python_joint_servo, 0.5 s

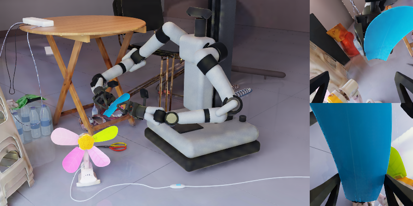R joints -33 38 -36 -75 12 -40 -75, 513 -71 336, -15 84 -52, 81 41 43, 60. L joints 9 47 -15 -122 4 -21 -30, 486 39 368, 47 -88 -4, -76 -38 -53, 89. Torso joints 49. Base. Camera 1146 1571 1001, -45 -83 -34, -88 48 0
right.servo_j([-0.572, 0.667, -0.625, -1.314, 0.211, -0.699, -1.307])
right.gripper.move(0.060)
left.servo_j([0.159, 0.815, -0.263, -2.125, 0.065, -0.365, -0.531])
left.gripper.move(0.089)
torso.move(0.049)
base.move(0.000, 0.000, 0.000)

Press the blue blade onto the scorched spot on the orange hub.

right.gripper.move(0.020)
left.servo_j([0.150, 0.734, -0.302, -2.081, 0.024, -0.406, -0.524])
